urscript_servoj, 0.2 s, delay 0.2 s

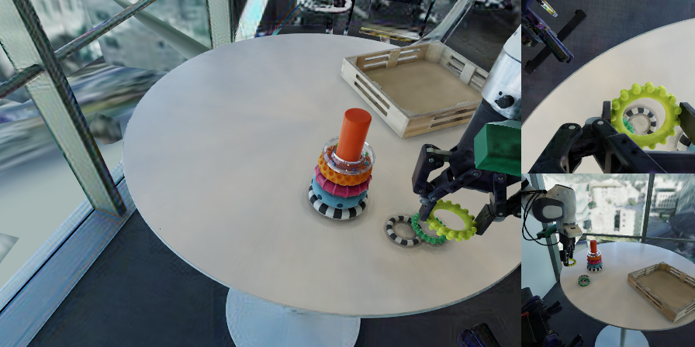R joints 13 -2 5 -150 16 147 50, 402 148 126, -6 13 -99, 70 71 6, 66. Camera 285 501 500, 61 -34 -72, -49 -87 0
servoj([0.2189, -0.0263, 0.0914, -2.6217, 0.2750, 2.5724, 0.8726])
rq_move(64)

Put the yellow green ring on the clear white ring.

servoj([0.1590, 0.0189, 0.0369, -2.2942, 0.3831, 2.2486, 0.8790])
rq_move(179)
